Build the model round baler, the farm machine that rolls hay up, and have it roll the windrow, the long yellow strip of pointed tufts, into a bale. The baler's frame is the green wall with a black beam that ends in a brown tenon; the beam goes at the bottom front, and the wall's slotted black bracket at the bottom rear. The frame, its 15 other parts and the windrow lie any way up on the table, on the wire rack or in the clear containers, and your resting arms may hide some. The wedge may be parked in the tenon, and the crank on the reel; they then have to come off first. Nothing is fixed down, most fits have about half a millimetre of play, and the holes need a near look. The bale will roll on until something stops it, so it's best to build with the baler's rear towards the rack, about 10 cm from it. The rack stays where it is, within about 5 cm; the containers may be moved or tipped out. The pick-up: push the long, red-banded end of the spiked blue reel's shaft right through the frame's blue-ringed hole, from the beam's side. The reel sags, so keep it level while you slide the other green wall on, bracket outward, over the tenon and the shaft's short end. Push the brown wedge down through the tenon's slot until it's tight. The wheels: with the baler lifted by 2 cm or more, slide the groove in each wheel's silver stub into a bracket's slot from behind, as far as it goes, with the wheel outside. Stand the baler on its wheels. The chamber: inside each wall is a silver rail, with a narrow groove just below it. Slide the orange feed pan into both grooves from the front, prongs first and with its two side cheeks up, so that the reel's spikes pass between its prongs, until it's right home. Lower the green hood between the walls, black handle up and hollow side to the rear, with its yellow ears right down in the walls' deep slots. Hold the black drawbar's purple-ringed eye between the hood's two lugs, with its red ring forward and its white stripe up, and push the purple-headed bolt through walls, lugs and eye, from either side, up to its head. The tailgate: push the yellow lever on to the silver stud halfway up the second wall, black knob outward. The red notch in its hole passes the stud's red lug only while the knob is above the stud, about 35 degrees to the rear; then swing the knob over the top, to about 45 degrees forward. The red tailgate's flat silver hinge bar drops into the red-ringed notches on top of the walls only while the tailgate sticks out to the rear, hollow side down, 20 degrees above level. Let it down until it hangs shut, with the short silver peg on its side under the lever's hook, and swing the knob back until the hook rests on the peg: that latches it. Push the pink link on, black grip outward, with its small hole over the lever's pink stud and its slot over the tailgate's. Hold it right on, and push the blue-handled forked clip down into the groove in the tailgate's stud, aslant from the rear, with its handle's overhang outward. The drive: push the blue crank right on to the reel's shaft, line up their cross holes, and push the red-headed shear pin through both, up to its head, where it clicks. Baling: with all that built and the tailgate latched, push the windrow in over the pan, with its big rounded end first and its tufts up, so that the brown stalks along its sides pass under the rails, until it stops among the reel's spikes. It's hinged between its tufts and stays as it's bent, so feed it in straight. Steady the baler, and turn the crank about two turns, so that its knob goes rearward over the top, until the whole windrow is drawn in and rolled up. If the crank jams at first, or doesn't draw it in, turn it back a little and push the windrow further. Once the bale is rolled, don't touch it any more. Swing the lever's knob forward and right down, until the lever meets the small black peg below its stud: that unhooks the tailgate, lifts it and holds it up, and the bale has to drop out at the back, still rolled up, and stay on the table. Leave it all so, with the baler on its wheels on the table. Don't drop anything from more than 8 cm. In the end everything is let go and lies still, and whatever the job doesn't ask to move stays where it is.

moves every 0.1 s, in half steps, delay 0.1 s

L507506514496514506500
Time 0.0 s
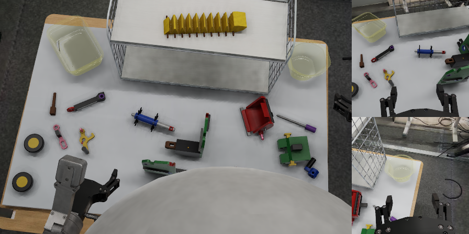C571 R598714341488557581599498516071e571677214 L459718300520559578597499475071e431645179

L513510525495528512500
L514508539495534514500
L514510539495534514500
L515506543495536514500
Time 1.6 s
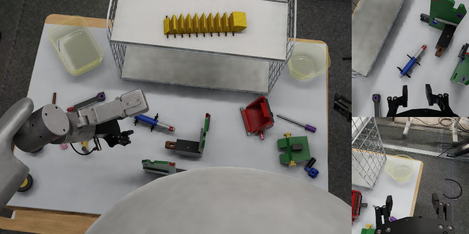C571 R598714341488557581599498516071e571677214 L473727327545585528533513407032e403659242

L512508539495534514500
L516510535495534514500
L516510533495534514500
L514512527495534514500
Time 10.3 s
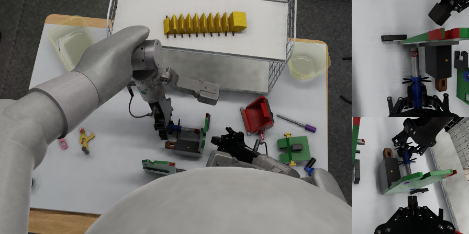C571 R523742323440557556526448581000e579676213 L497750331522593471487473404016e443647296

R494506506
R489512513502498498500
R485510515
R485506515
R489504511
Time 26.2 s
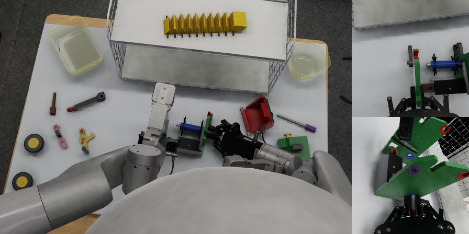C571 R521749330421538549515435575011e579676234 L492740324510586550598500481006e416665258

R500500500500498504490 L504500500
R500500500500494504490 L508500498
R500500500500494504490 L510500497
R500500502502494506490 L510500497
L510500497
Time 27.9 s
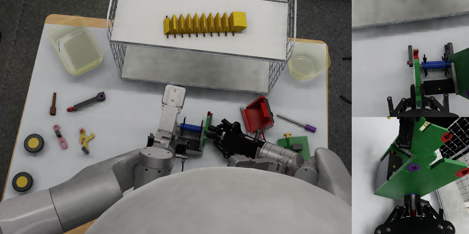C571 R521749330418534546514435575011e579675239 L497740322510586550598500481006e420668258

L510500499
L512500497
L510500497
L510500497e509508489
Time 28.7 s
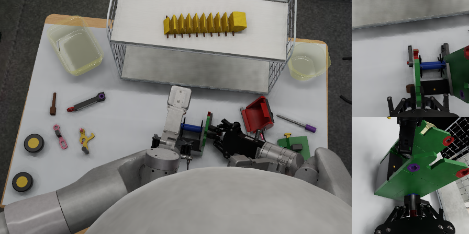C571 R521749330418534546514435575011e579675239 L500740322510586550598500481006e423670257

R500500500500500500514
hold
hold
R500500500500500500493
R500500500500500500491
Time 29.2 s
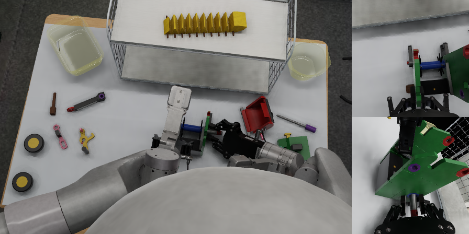C571 R521749330418534546514435575022e579675239 L500740322510586550598500481006e423670256

R500500500500500500493
hold
hold
hold
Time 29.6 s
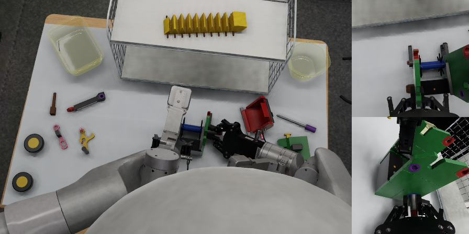C571 R521749330418534546514435575015e579675239 L500740322510586550598500481006e423670256

hold
L504500500
L508500500
L508500500
L508500500
L508500498
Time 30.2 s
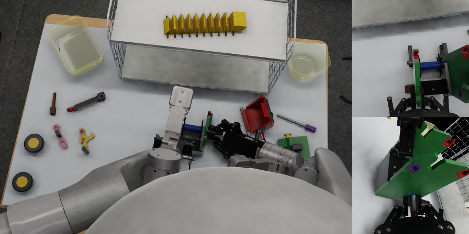C571 R521749330418534546514435575014e579675239 L501740322509586550598500481006e423670256

L506500498e506504492
L506500498
L506500498
L506500498
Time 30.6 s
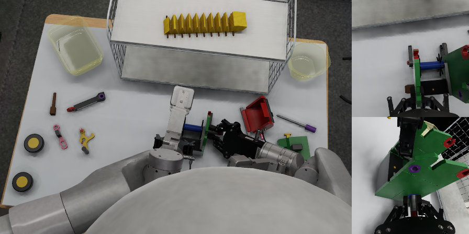C571 R521749330418534546514435575014e579675239 L501740322509586550598501481006e424671256

L506500498
L506500498
L506500498
L504500498
L504500498
L504500498
L504500498
L504500498
R500500500500500500505 L502500500500500500514
R500500500500500500505 L498500500500500500508
R510496495 L496490496500500500505
R517492489 L490482493
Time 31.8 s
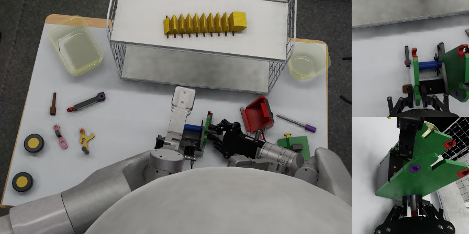C571 R521749330418535545514435575018e579675238 L502739321510586550598500481014e424671255

R529488486 L489480491
R533488484 L489480491
R539484482 L487472489e496506474
R543482477 L487466485e498506468
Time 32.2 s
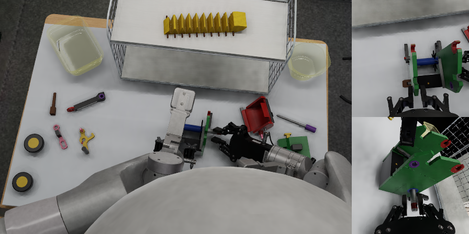C571 R525746327418534545514435575018e582675234 L501735319510586550598500480013e423671254

R531490484503510490500e533492448 L489464479
R516498493507520480500e520496431 L491462480
R501500486509520477500 L472482494
R501498484511520477500 L454502507
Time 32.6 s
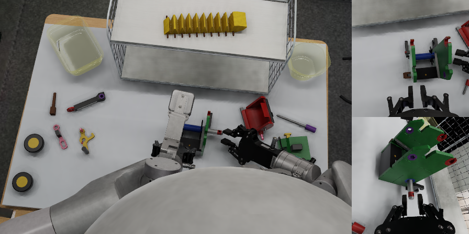C571 R530745326426541554514431571018e587674224 L500728315510586550598499481013e421671249

R503498488509520479500 L433512514e462484472
R501498490509520481500 L425512516e458480468
R500498494507514488500 L436512510
R496496494505512490500 L435512512
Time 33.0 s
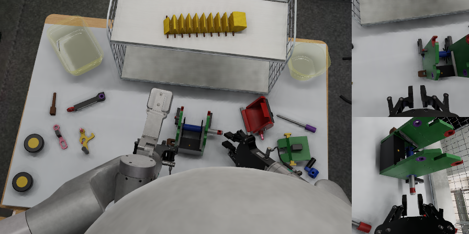C571 R531745324441547566512425565018e585674213 L490730317510586549598499481013e414667245

R500498500505514488500 L429512514
R496496498507514488500 L417514515
R496500500507516486500 L419512513
R494500502507516486500 L419512513
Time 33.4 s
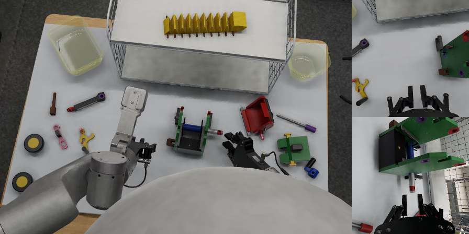C571 R532746324453550573510421560018e581674208 L477733319511586549598499480013e405661244

R490500505505514488500 L417512515e463464482
R492498502504508494500 L415514515504496504504e465466476
R494496500 L414516511508494504500
L416514511510494503500
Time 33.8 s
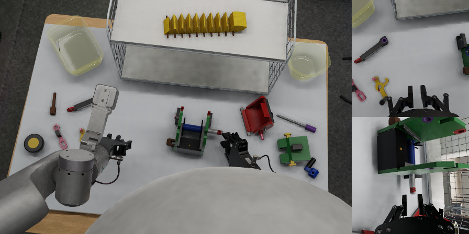C571 R531746325462550578509418557018e577674205 L463735321511585551598499481015e397654240

L416514511514494503500
L417514513518492503500
L418518509516492503500
L419518513518492501500
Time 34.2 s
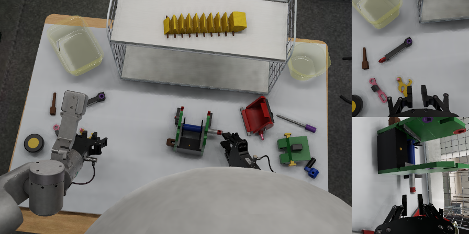C571 R531746325462550578509418557018e577674205 L449738324509579561599500486016e392647237

L417518517520490501500
L419518513518490503500
L429518514518490503500
L439516518518492501500e511514479
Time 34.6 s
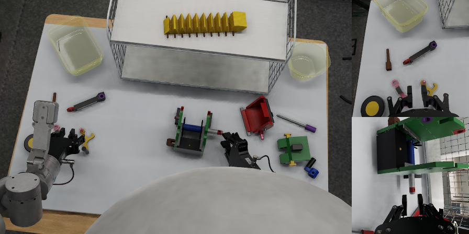C571 R531746325463550578509418557018e577674205 L434741327506569572600501492016e390645234

L451514515516492501500e513518479
L457512511514492501500
L472506508508496502500
L479506511508496502500
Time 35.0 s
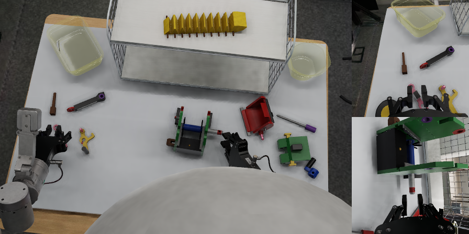C571 R531746325463550578509418557018e577674205 L427744329503561579600501496016e393648231

L481504515512494501500
L483506515512494501500
L487504513510496501500
L487504513508496502500
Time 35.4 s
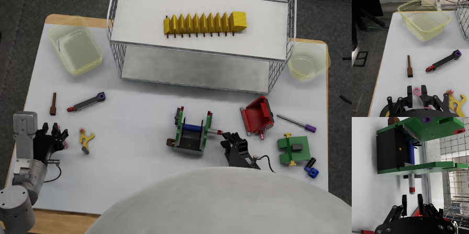C571 R531746325463550578509418557018e577674205 L424745332501555583600501499016e395651230

L487504511508496500500
L487504511508496500500
L486504509506496502500
L490500507
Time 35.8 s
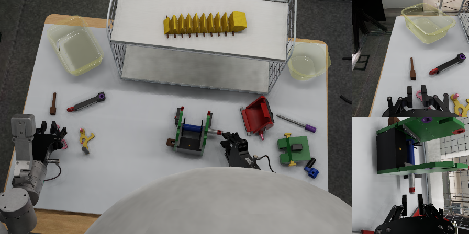C571 R531746325463550578509418557018e577674205 L423746333499551586600500501016e397654230

L494498504
L494496504
L494496504
L494498502
L494498502
L496498502
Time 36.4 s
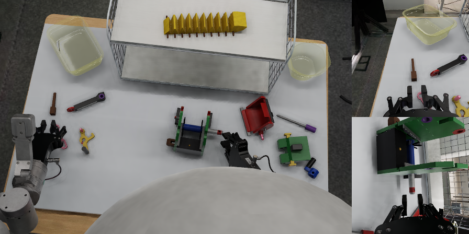C571 R531746325463550578509418557018e577674205 L422746334499550586600500501016e398654230

L496498502
hold
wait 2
R497504510 L499506512
R493510518 L499514524
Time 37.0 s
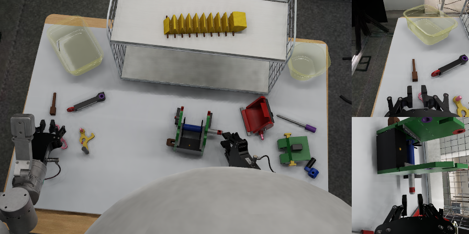C571 R531746325463550578509418557018e577674206 L422746334498550586600501502016e398655231

R489512525 L502520532
R486514527498498502500 L502522534
R487512523 L502520534
R491510519 L504520534
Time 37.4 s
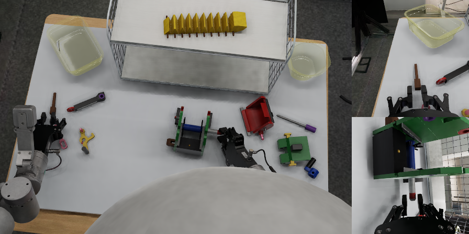C571 R529748329462550578509419557018e575676210 L421750341498550587600501502016e401659234

R493506510500500500481 L504518528
R496502504500500500481 L503514522
R498502500486500503490 L503508510500500500484
R500504498470500504490 L504504502500500500484
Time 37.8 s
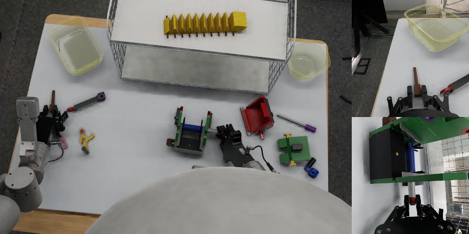C571 R528749331462552577510420559011e574677213 L421752346498550587600501502014e405661238

R500502500464500504490 L504496498498500500490
R500500500464500506490 L504486498498500500491
R502500500474500505490 L504478498500500500491
R502500502484500503490 L502478498
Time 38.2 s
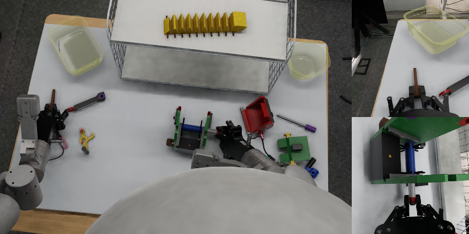C571 R528750330460567563513436576011e574677216 L421750346497550587600501502011e404661238

R502500502490500501490 L502482498
R500500502492500500490 L502486498
R502500502492500500490 L502488496
R502500502492500502490e509500514 L502488496
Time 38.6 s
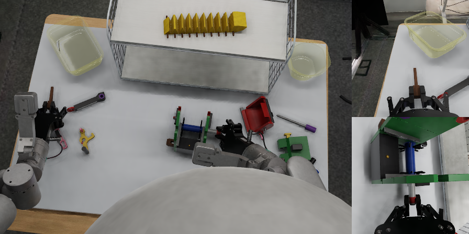C571 R528750330459571557513442581011e574677218 L421747346497550587600501502011e402659237

R502500502492500502490 L500488498
R502502502494498500490 L500490498
L502494498
R502500500484500501490
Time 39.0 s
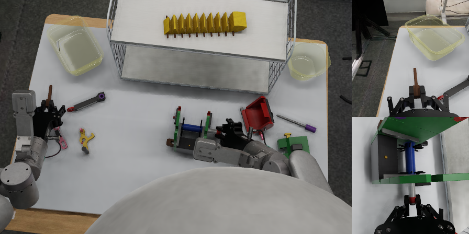C571 R527750330458573554514446583011e575677221 L421744346497550587600501502011e400657236

R502502498468500504490
R502500502464500506490
R502500504466500506490
R502500502466500506490
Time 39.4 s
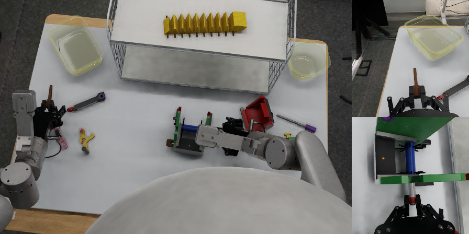C571 R527750329455581538515465593011e574677228 L422744346497550587600501502011e400657236

R502500502464500506490
R502500504464500504490e512486573
R502500504464500504490e516480577
R506500504466500504490
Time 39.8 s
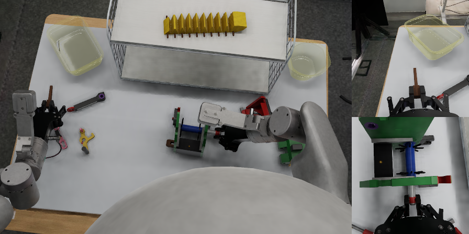C571 R527750329451586516516491598011e574676241 L422744346497550587600501502011e400657236

R508500504466500504490
R504500504466500504490
R504500504464500504490e505458588
R504500504464500504490e501448594
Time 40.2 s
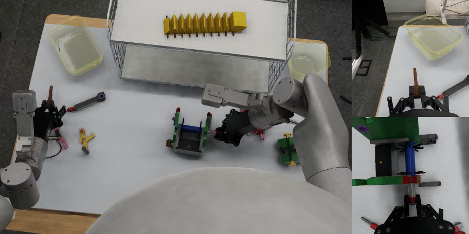C571 R526750328447585494516517597011e573671256 L422744346497550587600501502011e400657236

R516500505466498502490
R512498507480500499490
R508498508494502496490
R504500504
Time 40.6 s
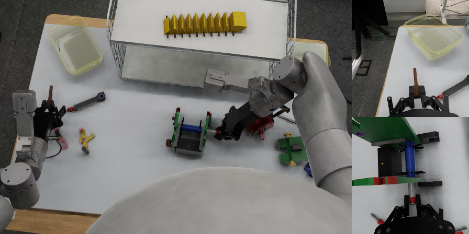C571 R527750328445581478515535593011e571662270 L422744346497550587600501502011e400657236

hold
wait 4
L506496498504514508491
L514492495511526515491
L514494493513530517491
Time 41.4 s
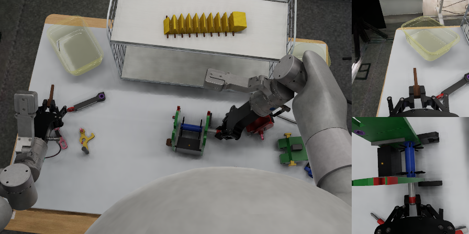C571 R527750328446581478515535592011e571662271 L423743346501548588600505496011e399657236

L516494495513530517491
L514492497513530519491
L516492495513530519491
L516492495515528517491
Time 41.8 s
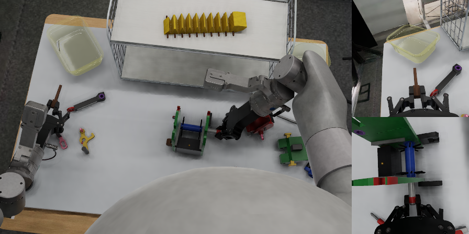C571 R527750328446581478515535592011e571662271 L426741345515540590595520476011e398655237

L516492495515528517491
L516492497515528519491
L516492497517528519491
L516492497517528517491
